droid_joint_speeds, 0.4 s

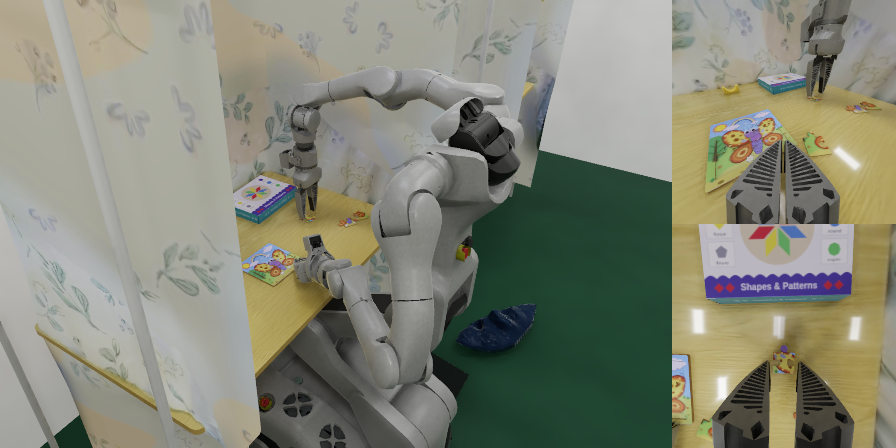R joints 11 -14 -138 -37 160 -66 -26, 582 -213 32, 0 -1 -100, 1 -100 1, 49. L joints 112 28 22 -134 -14 36 5, 439 9 20, 75 -44 -49, -51 -86 -1, 4. Camera -419 1022 1061, 48 -67 -56, -81 -58 0

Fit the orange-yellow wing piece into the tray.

[-0.02, 0.02, -0.03, 0.03, -0.01, 0.01, 0.05, 0.59, 0.00, 0.00, 0.00, 0.00, 0.00, 0.00, 0.00, 0.96]
